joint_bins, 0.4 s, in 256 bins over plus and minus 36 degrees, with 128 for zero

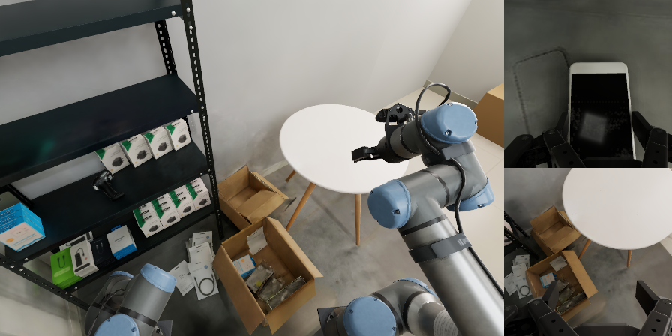R joints -73 -53 -111 -76 81 15, 376 -397 1207, 52 -1 -86, -2 -100 0, 88. L joints -22 -229 -36 18 76 28, 375 724 30, 37 26 -89, 59 -81 1, 73. Camera -114 -15 1759, 66 -4 -75, -7 -100 -1

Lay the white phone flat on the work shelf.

128 128 128 128 128 128 255 74 162 69 153 149 84 96
